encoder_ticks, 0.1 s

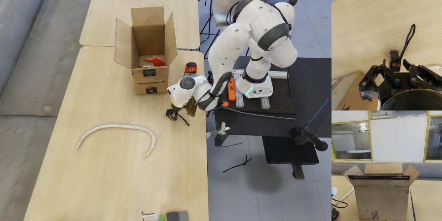R joints 45 26 -15 -141 5 173 40, 452 218 46, 15 -4 -99, 23 97 0, 62. Camera 459 793 1175, 3 -46 -88, -100 -7 0
2559,2347,1873,444,2099,4019,2508,62

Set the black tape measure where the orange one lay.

2566,2338,1867,436,2100,4017,2510,62
